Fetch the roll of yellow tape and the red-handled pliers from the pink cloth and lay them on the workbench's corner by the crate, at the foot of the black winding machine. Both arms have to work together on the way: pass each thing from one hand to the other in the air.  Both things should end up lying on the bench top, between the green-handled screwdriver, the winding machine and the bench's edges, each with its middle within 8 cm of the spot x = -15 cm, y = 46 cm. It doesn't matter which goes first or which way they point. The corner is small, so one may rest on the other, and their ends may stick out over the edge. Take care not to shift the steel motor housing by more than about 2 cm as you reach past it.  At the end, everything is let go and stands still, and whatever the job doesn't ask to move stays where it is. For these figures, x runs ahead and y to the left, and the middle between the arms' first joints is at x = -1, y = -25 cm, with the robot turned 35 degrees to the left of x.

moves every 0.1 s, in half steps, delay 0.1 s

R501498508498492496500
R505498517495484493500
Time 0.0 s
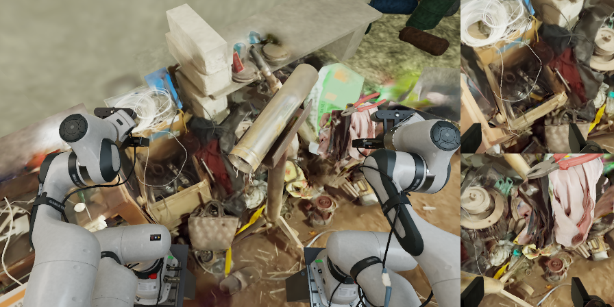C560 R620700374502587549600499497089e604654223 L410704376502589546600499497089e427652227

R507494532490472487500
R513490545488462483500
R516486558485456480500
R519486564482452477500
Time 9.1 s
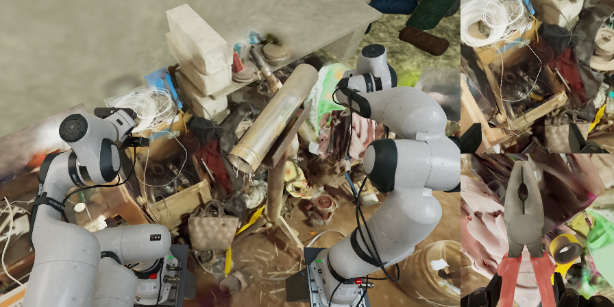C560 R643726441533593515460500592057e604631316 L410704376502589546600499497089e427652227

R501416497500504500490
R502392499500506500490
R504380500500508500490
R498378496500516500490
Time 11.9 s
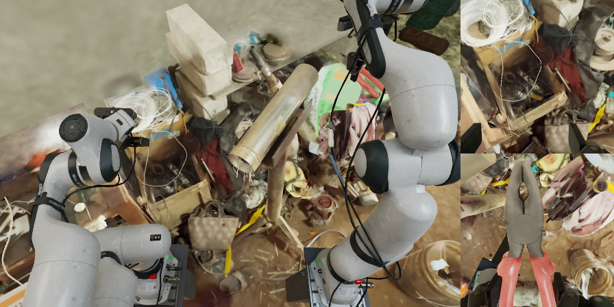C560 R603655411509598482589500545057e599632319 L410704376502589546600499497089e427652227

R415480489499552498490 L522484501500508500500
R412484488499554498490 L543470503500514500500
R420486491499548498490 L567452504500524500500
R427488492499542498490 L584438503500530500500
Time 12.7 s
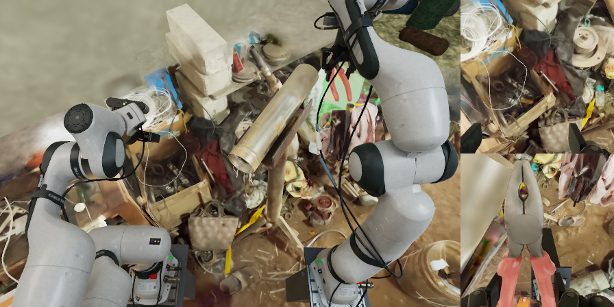C560 R582653405501598478600498498057e595633319 L424694377509588546598500480089e420652227

R452490490500526500490 L571450504497526499500
R451490488501524502490 L570450505497526499500
R448490485501526502490 L573448503496528500500
R443490483499530503490 L584440503496530500500
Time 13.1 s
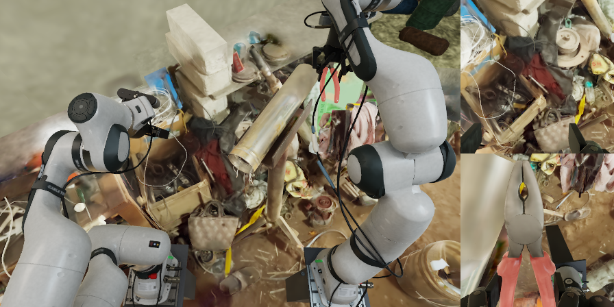C560 R575653403500598478598497483057e594633318 L434686378515588545595500469089e415650229

R451492488500524504490 L571450502496526500500
R451494488502524504490 L571448504496526500500
R450494489502528504490 L576446505496528500500
R442494488502530504490 L582440504497532499500
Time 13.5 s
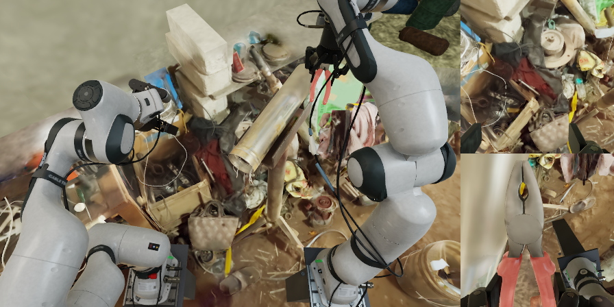C560 R569652400497597477595495469057e594632316 L444679378520588543591501458089e412647233

R449494492502524504490 L569450503497526499500
R449494492502524504490 L571448502496526500500
R447494492502528504490 L575446503496528500500
R440494491502530504490 L584440503496532500500
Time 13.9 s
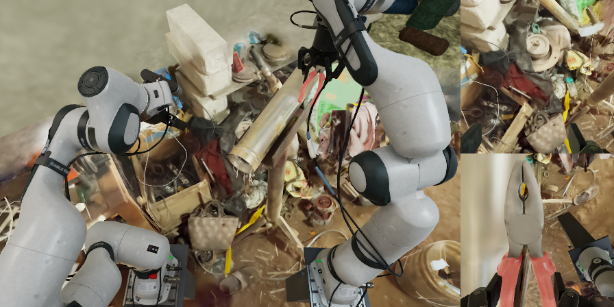C560 R563652398495597477590494456057e593631314 L454672379525588541585501447089e410643238

R449494493502524506490 L571450502496526500500
R449494492502524506490 L571448504496526500500
R446494490502528506490 L575446503497528499500
R441494488502532506490 L584440503497532499500
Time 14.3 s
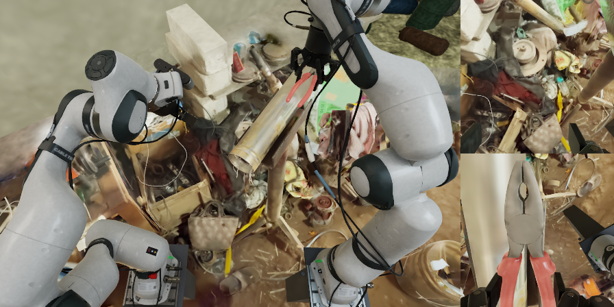C560 R556651396493597478583494444057e593630312 L464665379529588537578501438089e409639244

R450494491502524506490 L568450501497526499500
R448494490501526506490 L571448502496526500495
R446494490500528504490 L573446503496528502495
R441494490500532504490 L584438503496532502500
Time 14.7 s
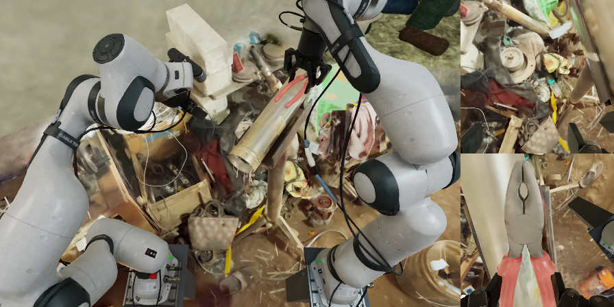C560 R550651393490597480574493433057e594629310 L473658379534588534570501429086e408635250

R449494493502524506490 L571448502496526502500
R449492492502524506490 L571448504496528500500
R446492490501528506490 L574446505496528500500
R442492488501532506490 L582440504497532499500
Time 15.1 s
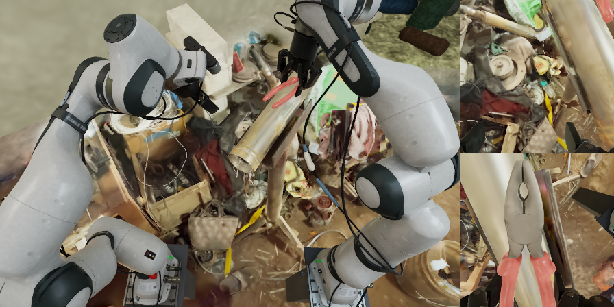C560 R543651391488597481564493423057e594629308 L483651380537588529561501421084e410632258

R451492493501526506490 L569448503497526499500
R449492492501526506490 L571448502498526501500
R449492493501526506490 L571448502496528502500
R449492493501526506490 L571446502498528501500
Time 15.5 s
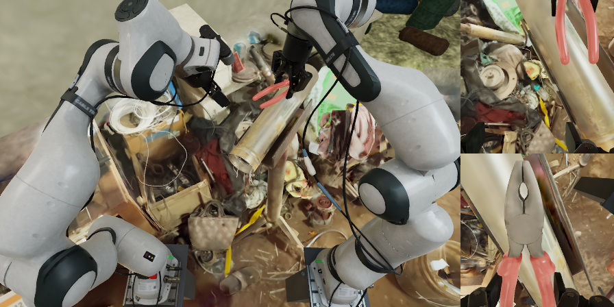C560 R537651389486598483552493415057e594628305 L493644380540588525551501414084e412629265

R452492494501524506490 L564450503498526501500
R464492496501516506490 L547464504497518499500
R469492498501514506490 L540470502496516500500
R472492501501512506490 L535472500496514500500
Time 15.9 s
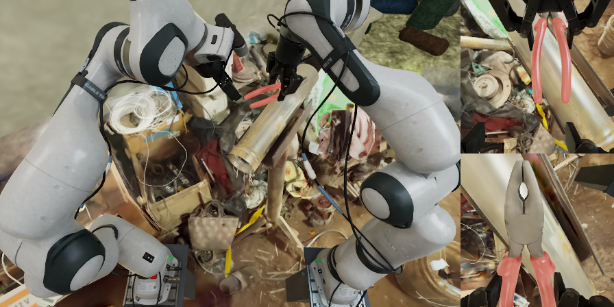C560 R532651387485598484543492410057e594628304 L501638381542588521543501410084e415627273

R473492503501512506490 L532472499498514501500
R473492503501510506490 L530474498498514501500
R473492503501508506490 L529478496498514501500
R476492504501508506490 L526480495498512501500
